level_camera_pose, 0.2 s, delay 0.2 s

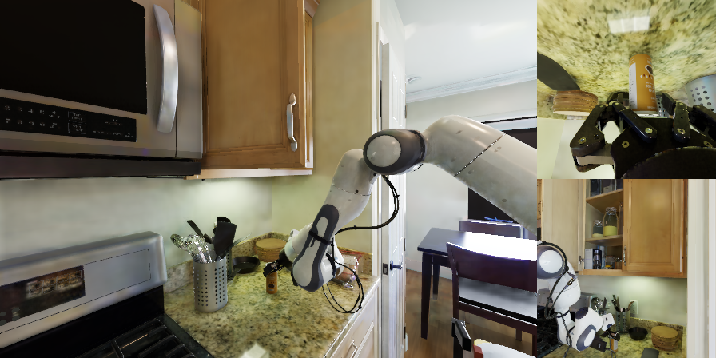R 8 408 876, -49 67 55, -74 0 -67, 73. Camera 491, 0 3 100, 100 2 0
R502602469451567555426500433073

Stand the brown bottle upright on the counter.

R508586462451567555426500433083
